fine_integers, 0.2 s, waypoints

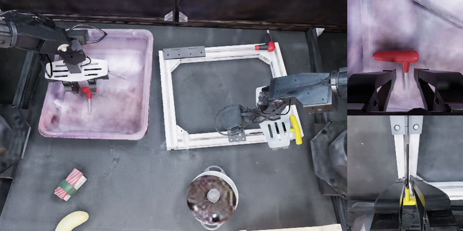R 59 -264 49, 3 -21 -98, 99 14 0, 3. L 150 233 37, 0 0 -100, 12 -99 0, 26. Camera -232 -25 778, 40 2 -92, 5 -100 0
5888,-26433,4879,19544,22424,-2005,273,14982,23317,3652,-31313,-1893,-63,2624

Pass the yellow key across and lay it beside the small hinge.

5913,-26431,4794,19571,22413,-1987,0,14721,23160,2398,-31308,-1841,-97,2694
